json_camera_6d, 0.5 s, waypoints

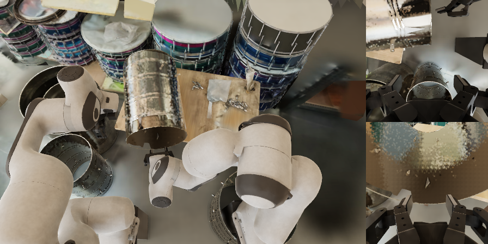R -115 138 1077, -12 -44 89, 99 -13 7, 55. L -306 13 901, -1 45 89, 5 89 -45, 85. Camera 1123, 1 -47 -88
{"right": {"position": [-0.115, 0.138, 1.077], "rotation": [-0.080, -0.890, -0.448, 0.989, -0.127, 0.074], "gripper": 0.055}, "left": {"position": [-0.306, 0.013, 0.901], "rotation": [0.999, -0.038, 0.032, 0.048, 0.894, -0.445], "gripper": 0.085}}

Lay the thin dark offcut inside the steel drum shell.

{"done": true}
